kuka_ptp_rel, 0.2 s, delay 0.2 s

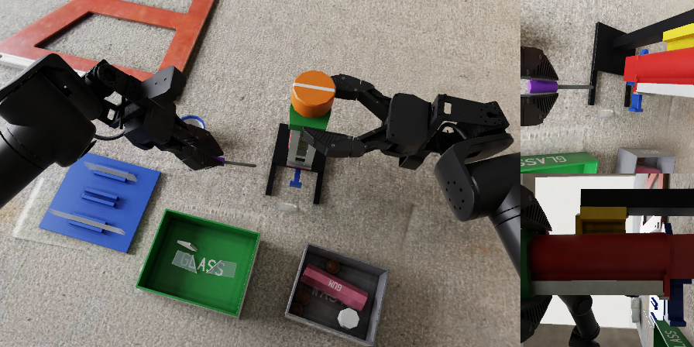R joints -49 -35 50 -73 130 2 -63, 509 9 237, -5 100 0, -100 -5 -3, 76. L joints -34 52 -34 -103 12 38 -70, 464 167 79, 9 -63 -77, -99 -16 2, 15. Camera 157 -5 761, 40 10 -91, 25 -97 0

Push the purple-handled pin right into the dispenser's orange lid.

R: GRIP(65.9)
L: PTP_REL {A1 -7.26, A2 -2.21, A3 -0.19, A4 2.83, A5 -1.03, A6 2.14, A7 -7.06}
L: GRIP(0.5)
